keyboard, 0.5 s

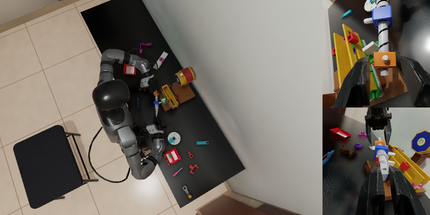R -27 1132 279, -7 2 100, 89 -45 7, 10. L -35 1140 420, 39 55 -74, -86 51 -7, 38. Camera 1257, 0 96 28, 100 0 0

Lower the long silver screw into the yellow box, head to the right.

R> j7 x10 L> a1 s1 q1 x38
